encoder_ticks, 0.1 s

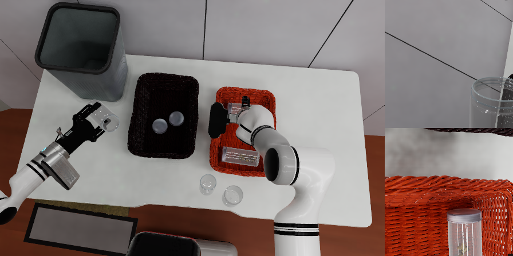R joints 98 92 -32 59 -67 16 -24, 536 -170 112, 49 -4 -87, 87 3 49, 61. L joints -8 -44 -27 -110 101 37 67, 410 237 281, 84 -49 -23, -43 -34 -83, 50. Camera 111 -47 1110, 33 4 -94, 11 -99 0
3165,3093,1683,2714,1287,2231,1771,61,1955,1543,1736,799,3200,2471,2812,50

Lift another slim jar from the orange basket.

3142,3099,1641,2711,1271,2204,1793,62,1961,1515,1773,802,3243,2484,2754,33
